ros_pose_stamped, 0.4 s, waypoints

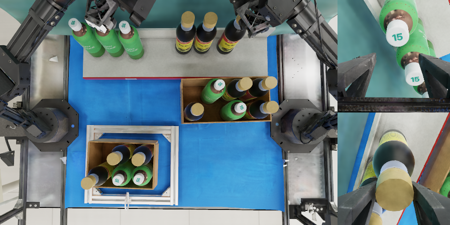R 291 -185 298, 5 -17 -99, -94 -34 1, 35. L 298 153 304, -1 0 -100, -89 46 1, 47. Camera 3 2 870, 6 2 -100, 0 -100 -2
right_pose: {position: {x: 0.2908, y: -0.1853, z: 0.2978}, orientation: {x: 0.817, y: -0.570, z: 0.066, w: 0.055}}
right_gripper: {position: 0.0346}
left_pose: {position: {x: 0.2978, y: 0.1530, z: 0.3038}, orientation: {x: 0.519, y: -0.855, z: -0.004, w: 0.004}}
left_gripper: {position: 0.0467}

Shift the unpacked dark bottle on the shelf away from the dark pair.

right_pose: {position: {x: 0.2910, y: -0.1893, z: 0.2999}, orientation: {x: 0.817, y: -0.570, z: 0.067, w: 0.054}}
right_gripper: {position: 0.0000}
left_pose: {position: {x: 0.2832, y: 0.1228, z: 0.3018}, orientation: {x: 0.527, y: -0.849, z: 0.026, w: 0.032}}
left_gripper: {position: 0.0474}
